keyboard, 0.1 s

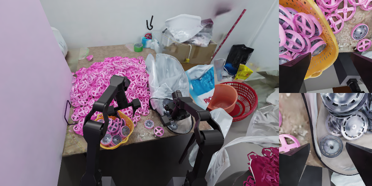R 229 788 499, -6 99 15, 92 -1 40, 68. L -60 694 473, 19 96 -18, 96 -14 26, 74. Camera 836, 2 72 69, 100 -2 0

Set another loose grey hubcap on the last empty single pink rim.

R> x1
